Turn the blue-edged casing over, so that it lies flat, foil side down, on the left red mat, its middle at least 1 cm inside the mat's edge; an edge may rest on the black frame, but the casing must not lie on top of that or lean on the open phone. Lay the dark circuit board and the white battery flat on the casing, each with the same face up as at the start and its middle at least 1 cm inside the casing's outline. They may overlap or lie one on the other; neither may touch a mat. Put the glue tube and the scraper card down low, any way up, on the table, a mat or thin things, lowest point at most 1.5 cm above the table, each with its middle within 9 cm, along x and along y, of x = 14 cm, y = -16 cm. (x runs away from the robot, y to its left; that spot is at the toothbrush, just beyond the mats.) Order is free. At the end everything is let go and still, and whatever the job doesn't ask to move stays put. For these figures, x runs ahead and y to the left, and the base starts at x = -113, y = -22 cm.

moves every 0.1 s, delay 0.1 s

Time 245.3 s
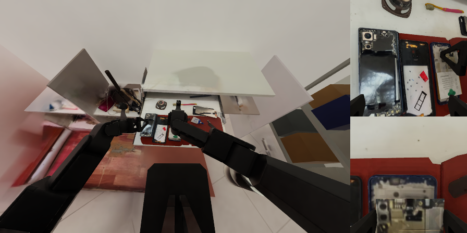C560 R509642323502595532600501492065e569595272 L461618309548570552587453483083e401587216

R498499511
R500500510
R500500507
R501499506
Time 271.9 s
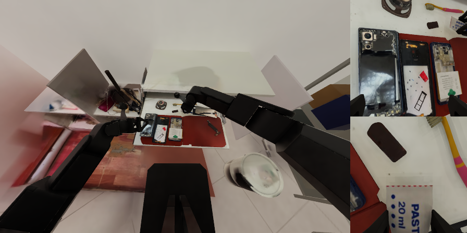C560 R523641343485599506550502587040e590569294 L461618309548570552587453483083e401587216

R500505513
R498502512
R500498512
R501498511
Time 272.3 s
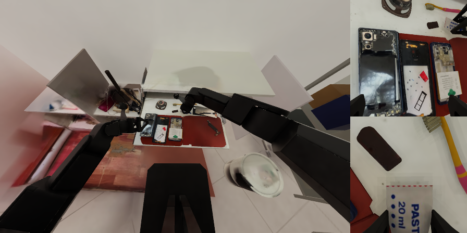C560 R522644345485599506550503586040e587570295 L461618309548570552587453483083e401587216

R502499510
R501501509
R501500508
R501498507
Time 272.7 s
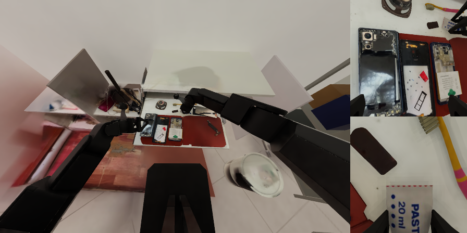C560 R522646346485599506551502586040e585570296 L461618309548570552587453483083e401587216

R503499506
R503499505
R503499505
R503499505
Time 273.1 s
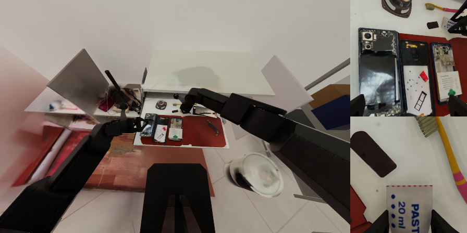C560 R522646346485599507550502586040e585570296 L461618309548570552587453483083e401587216

R503499505
R503499504
R503499503
R502499502
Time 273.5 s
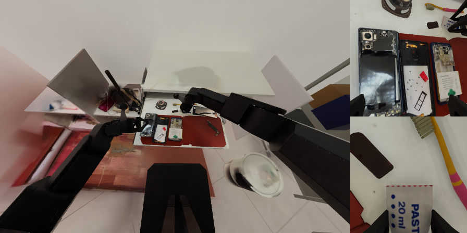C560 R522646347485599507551501586040e585569296 L461618309548570552587453483083e401587216

R502499502
hold
hold
hold
R500499500501500500517
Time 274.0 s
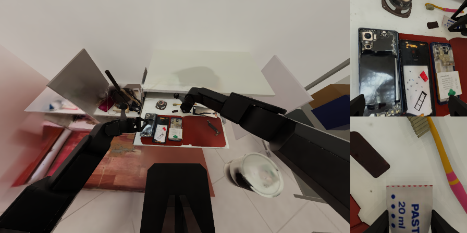C560 R523646347486599507551501586040e585569296 L461618309548570552587453483083e401587216

R500499500501500500517
R498498499500500501511
R498498499
R498498499
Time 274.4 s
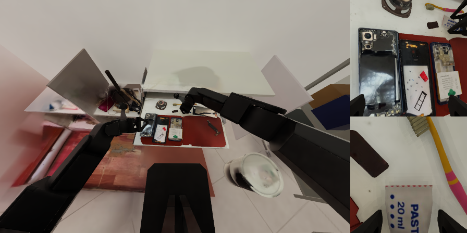C560 R523646347486599508551500586055e585569296 L461618309548570552587453483083e401587216

R498498499
R499490499
R500482499
R502470495503500504500
R504461491505501507500
R510463478508502512500
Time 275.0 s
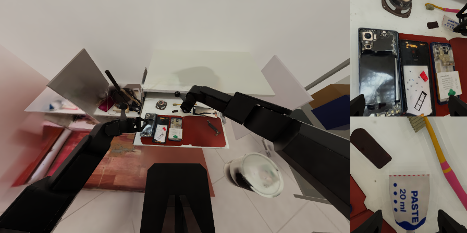C560 R524639347485598509553500585055e590569294 L461618309548570552587453483083e401587216

R512472467510503515500
R512485459507501513500
R507488466505500510500
R502484480505501509500
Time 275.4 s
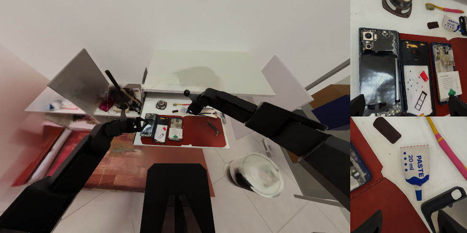C560 R532631337470593521558500582055e608570283 L461618309548570552587453483083e401587216

R501485485505500507500
R503492485503500505500
R504495486502501504500e510506482
R502495488502501504500e508507484
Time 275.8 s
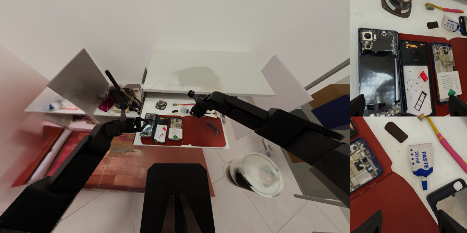C560 R533626333463589527559500581055e615571276 L461618309548570552587453483083e401587216

R501495489502500504500
R502496491502500503500
R503496491502501502500
R503496490501501502500
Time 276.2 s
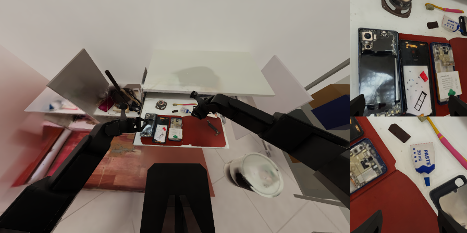C560 R534624331460586530560500580055e617572272 L461618309548570552587453483083e401587216

R500497491
R500498495
R498499496
R498499496
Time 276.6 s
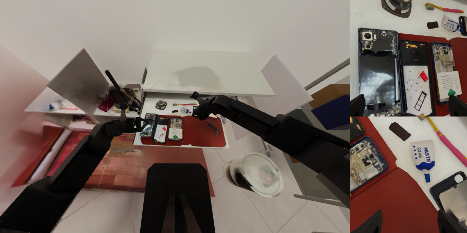C560 R535624329459586531561500579055e619572270 L461618309548570552587453483083e401587216

R499500497
hold
hold
hold
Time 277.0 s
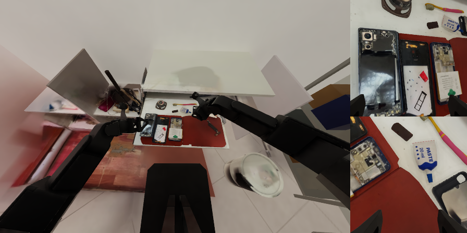C560 R534624329458586531561501579055e619572270 L461618309548570552587453483083e401587216

hold
hold
hold
hold
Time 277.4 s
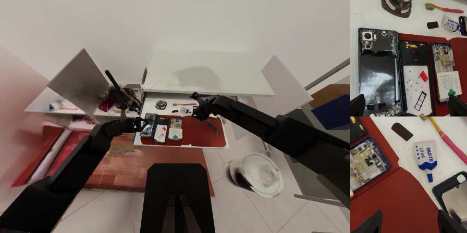C560 R534624329458586531561501579055e619572270 L461618309548570552587453483083e401587216

hold
hold
hold
hold
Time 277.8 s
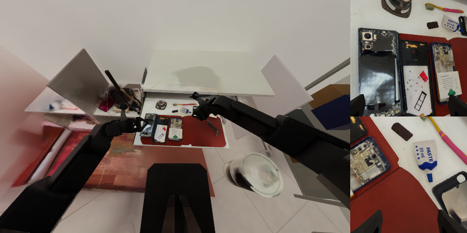C560 R535624329458586531561501579055e619572270 L461618309548570552587453483083e401587216

hold
hold
hold
hold
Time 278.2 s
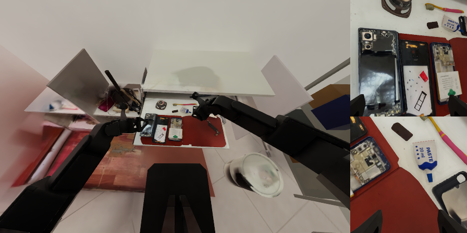C560 R535624329458586531561501579055e619572270 L461618309548570552587453483083e401587216

done
